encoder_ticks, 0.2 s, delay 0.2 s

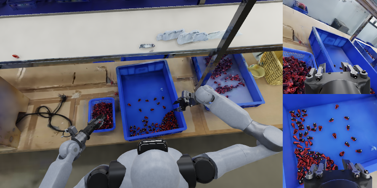R joints -145 -14 109 113 38 -37 -56, 417 -213 161, 19 42 -89, 97 -21 10, 43. L joints 134 -33 -82 -133 -97 20 8, 382 252 220, 76 -53 -38, -26 -78 57, 43. Camera -35 32 1252, 47 -3 -88, -9 -100 -2
394,1888,3287,3339,2486,1632,1416,43,3577,1669,1112,531,944,2272,2133,43

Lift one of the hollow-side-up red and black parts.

379,1570,3241,3144,2408,1676,1321,38,3474,1852,1345,533,821,2057,2062,42
